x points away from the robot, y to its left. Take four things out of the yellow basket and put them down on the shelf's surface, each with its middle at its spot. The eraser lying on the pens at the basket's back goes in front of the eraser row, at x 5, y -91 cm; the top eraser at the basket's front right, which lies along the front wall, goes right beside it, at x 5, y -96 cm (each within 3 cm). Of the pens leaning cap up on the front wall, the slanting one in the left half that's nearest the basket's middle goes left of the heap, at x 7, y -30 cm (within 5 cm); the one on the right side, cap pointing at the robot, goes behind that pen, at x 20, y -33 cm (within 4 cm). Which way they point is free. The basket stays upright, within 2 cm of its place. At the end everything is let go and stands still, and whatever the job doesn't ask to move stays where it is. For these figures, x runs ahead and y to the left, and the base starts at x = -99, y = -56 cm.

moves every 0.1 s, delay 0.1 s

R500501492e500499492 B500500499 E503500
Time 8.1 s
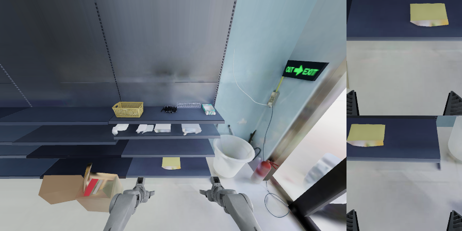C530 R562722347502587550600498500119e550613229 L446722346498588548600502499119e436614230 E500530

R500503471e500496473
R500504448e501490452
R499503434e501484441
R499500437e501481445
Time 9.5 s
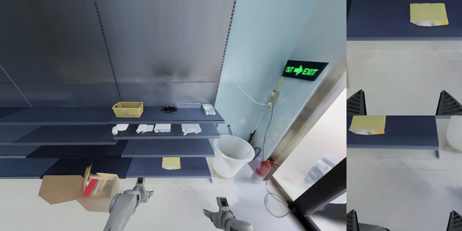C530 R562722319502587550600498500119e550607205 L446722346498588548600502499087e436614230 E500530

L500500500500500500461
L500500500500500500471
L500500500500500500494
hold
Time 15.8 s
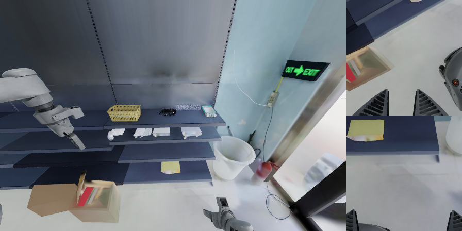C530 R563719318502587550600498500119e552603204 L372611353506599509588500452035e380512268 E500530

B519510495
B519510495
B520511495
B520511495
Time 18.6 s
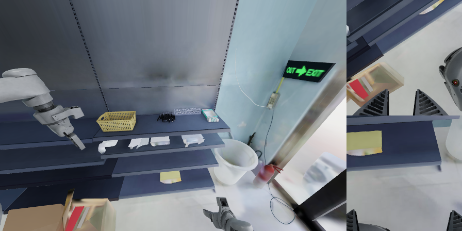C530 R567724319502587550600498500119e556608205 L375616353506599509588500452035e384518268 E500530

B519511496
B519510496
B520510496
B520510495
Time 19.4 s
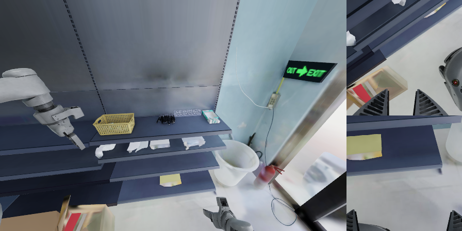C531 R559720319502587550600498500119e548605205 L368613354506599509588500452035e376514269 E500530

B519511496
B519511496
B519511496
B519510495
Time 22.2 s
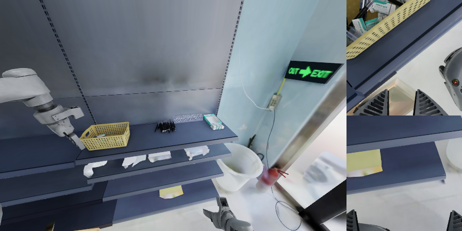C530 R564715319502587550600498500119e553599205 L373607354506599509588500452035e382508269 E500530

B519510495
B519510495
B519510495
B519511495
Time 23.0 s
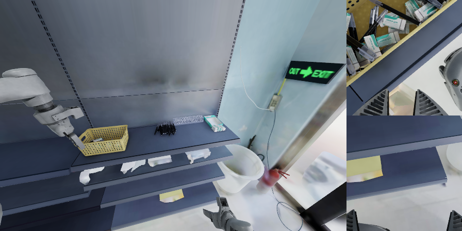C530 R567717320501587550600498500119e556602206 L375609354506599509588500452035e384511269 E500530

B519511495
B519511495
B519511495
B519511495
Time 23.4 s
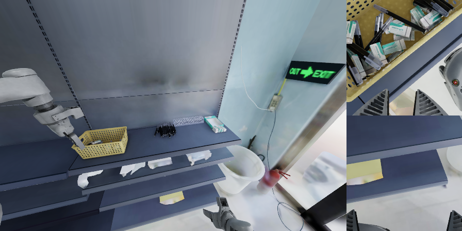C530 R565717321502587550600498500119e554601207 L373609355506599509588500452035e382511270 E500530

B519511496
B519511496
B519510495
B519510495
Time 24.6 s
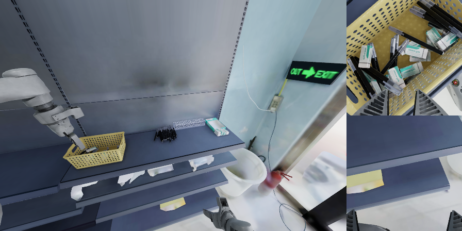C530 R567717322501587550600498500119e557601208 L376609356506599509588500452035e385511271 E500530

B519511495
B519511496
B519511496
B519511495
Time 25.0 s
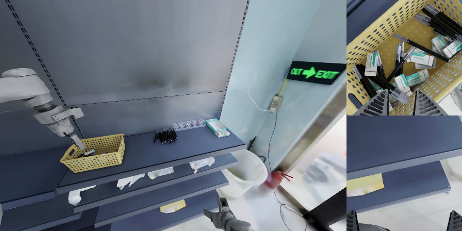C530 R566717318502587550600498499119e554601204 L375609354506599509587500451035e383511269 E500530

B514508497
B510506498
B505504499
hold
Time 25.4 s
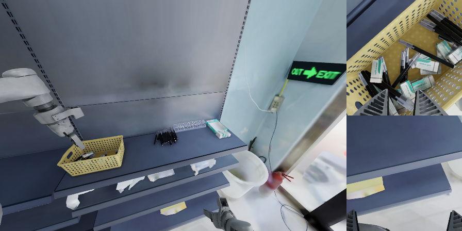C531 R565719319502587550600498499119e553604205 L374611355506599509587500451035e382513270 E500530

hold
hold
L501505500e500500502
L502517501498502500500e503499508
L502529504497505499500e506498517
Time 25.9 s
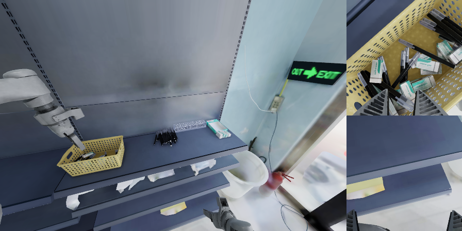C531 R565719319502587550600498499119e553604205 L374614354506599508587499451035e382513271 E500530

L500536509498506499500e509497523
L495537515500505500500e511497526
L489533521502503501500e513496527
L482527524505501502500e513496525
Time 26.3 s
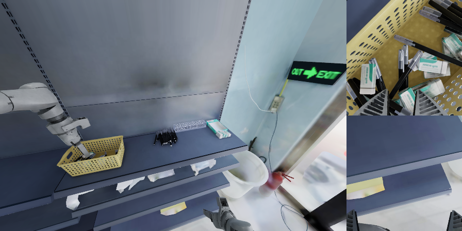C531 R565719319502587550600498499119e553604205 L373630356508600504584496446035e385513279 E500530

L476518527507500504500e512495520
L476506527507499504500e510495515
L482501521506499504500e507497510
L492499510503500502500e503498504
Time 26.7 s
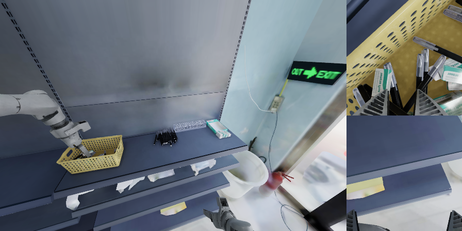C531 R565719319502587550600498499119e553604205 L365638364504599512585503447035e390512287 E500530

L498497505
L500498503
L500499502
hold
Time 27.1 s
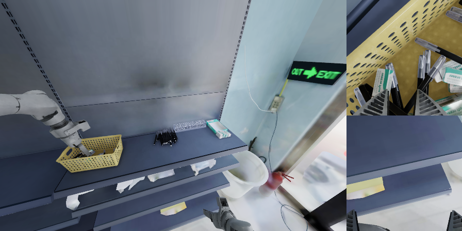C531 R565719319502587550600498499119e553604205 L363638366503599513585504447035e390511287 E500530

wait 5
L500496500
L499492500
L497493502
L497498502499501500500
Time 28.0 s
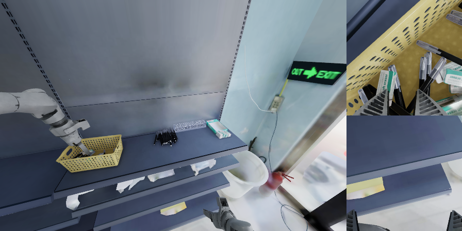C531 R565719319502587550600498499119e553604205 L363636367503599514584505447035e390510288 E500530

L496500503
L497501503500502500500
L497501502
L498501502500502500500
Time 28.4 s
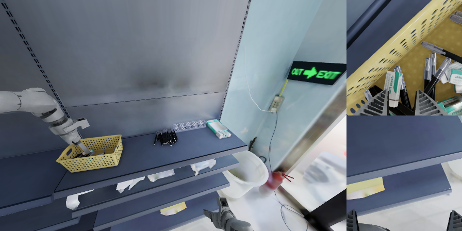C531 R565719319502587550600498499119e553604205 L361635369503599514583505445035e392511290 E500530

L498500501
L499501501
L498501501e505501508
L499502501
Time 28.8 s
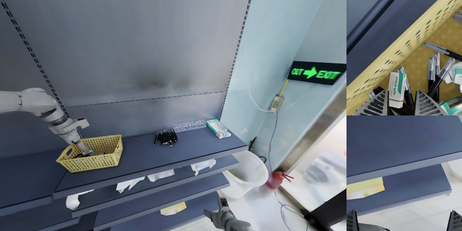C531 R565719319502587550600498499119e553604205 L360635370503599514582506444035e393511291 E500530

L500499504500501499500
L500500502
L500501500
L500501501
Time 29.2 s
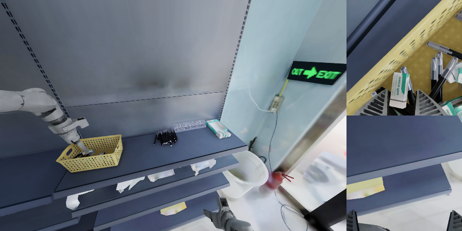C531 R565719319502587550600498499119e553604205 L359635371503599514582505443035e394511293 E500530

hold
L501502500500501500500
L501502500
L500502500
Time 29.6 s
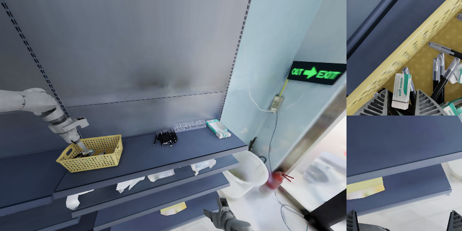C531 R565719319502587550600498499119e553604205 L359635371503599514581506442035e395512294 E500530

L499502500
L499502501
L500502501
L501502500
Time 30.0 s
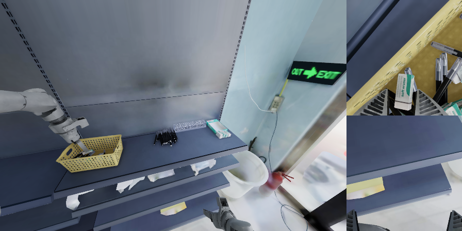C531 R565719319502587550600498499119e553604205 L357636372502599514581506442035e395513295 E500530

L502501499
L502501499
L503501499
L503501499
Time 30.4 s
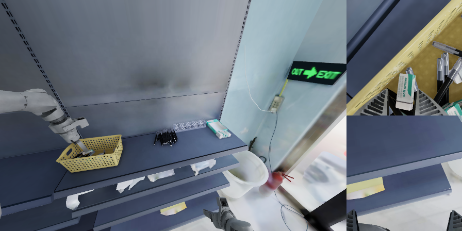C531 R565719319502587550600498499119e553604205 L357636372502599514581506442035e396513296 E500530

L502501499
hold
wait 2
L501502500
L501504500499501500500
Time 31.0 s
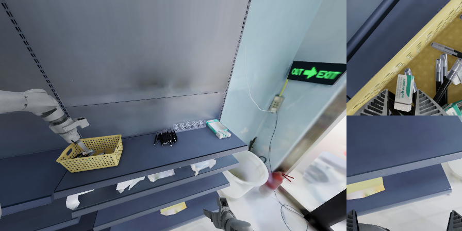C531 R565719319502587550600498499119e553604205 L358636372503599514581506442035e396513296 E500530

L500504501500502500500
L500504501
L499504501500502500500
L499502501
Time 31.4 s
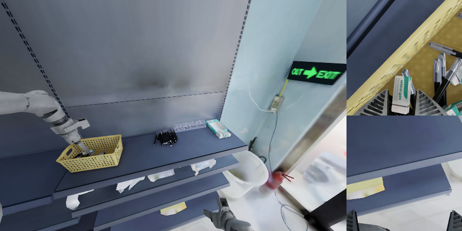C531 R565719319502587550600498499119e553604205 L359638372504599513580505441035e396514296 E500530

L499502501
L499502501
L499502501
L500502502
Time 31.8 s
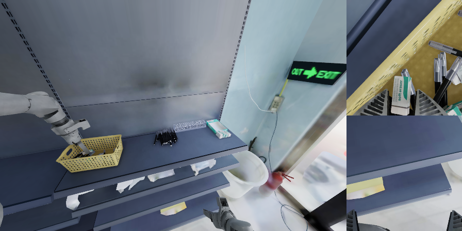C531 R565719319502587550600498499119e553604205 L359639372504599512580504440035e396515297 E500530

L499502503
L498502503
L498501502501501501500
L499501502
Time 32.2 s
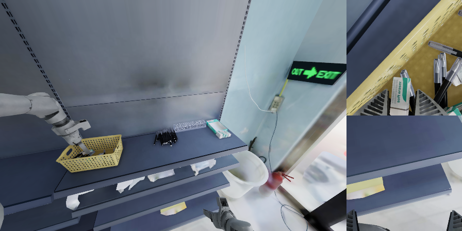C531 R565719319502587550600498499119e553604205 L359640372504599512580504440035e397516298 E500530

L498501502
L497502502
L497502502
L498502502
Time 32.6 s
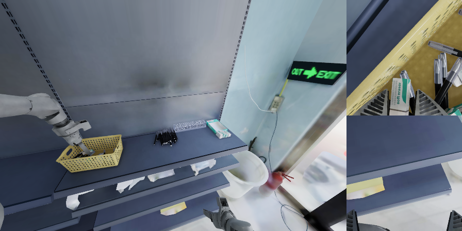C531 R565719319502587550600498499119e553604205 L359641372504599513579505439035e397516298 E500530

L498501502
L498500502
L498499503
L498499503501500501495
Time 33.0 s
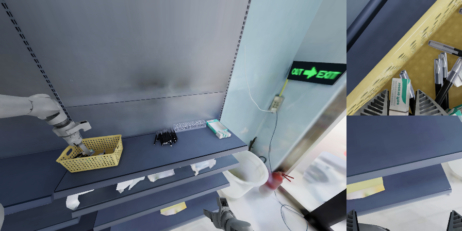C531 R565719319502587550600498499119e553604205 L359642372504599513579505439035e397516298 E500530

L499499502500500501495
L500499500500500500494
L499500499500500500494
L500500499500500500494
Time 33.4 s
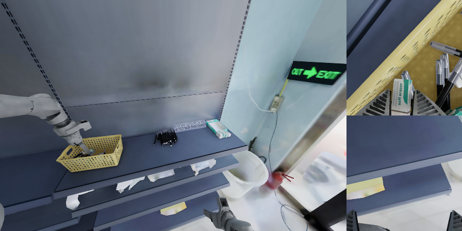C531 R565719319502587550600498499119e553604205 L359641373503599513579506439028e397516298 E500530

L500500500500500500494
L500500499500500500494
L500500499500500500494
L499500500500500500494
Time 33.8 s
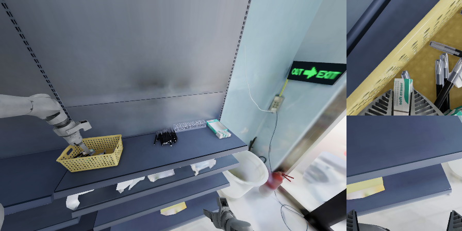C531 R565719319502587550600498499119e553604205 L359641373504599513579505439022e397516298 E500530

L499500500500500500495
L500500500500500500495
L501500500500500500507
hold
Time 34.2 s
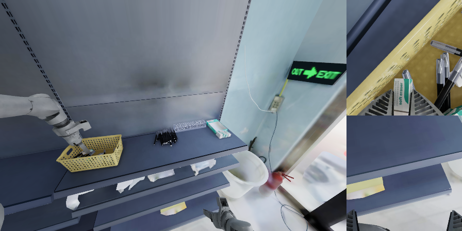C531 R565719319502587550600498499119e553604205 L358641373503599513579506439022e397516298 E500530

hold
hold
L500496499
L501492499
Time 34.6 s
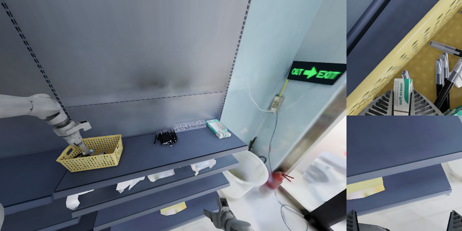C531 R565719319502587550600498499119e553604205 L359641373504599513579505439022e397516298 E500530

L500489498
L500488498
L502487496
L503486494499499499500
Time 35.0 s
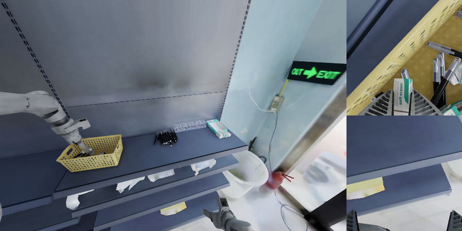C531 R565719319502587550600498499119e553604205 L359637372503599513579506439022e395513295 E500530

L504485494
L502490496
L503490496
L503488494499499500500
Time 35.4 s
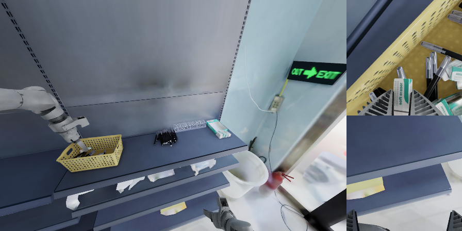C531 R565719319502587550600498499119e553604205 L360633370504599513580505440022e394510292 E500530

L505486494
L505486494499499499500
L504486493
L503486493499498500500
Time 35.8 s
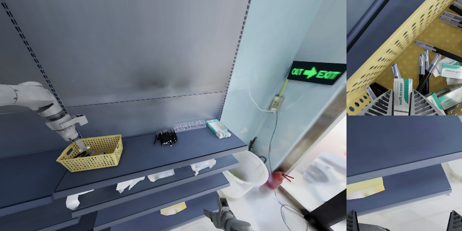C531 R565719319502587550600498499119e553604205 L362628367504599511580503440022e393507289 E500530

L504487495
L504487495
L504487493499499499500
L505486494e502489496
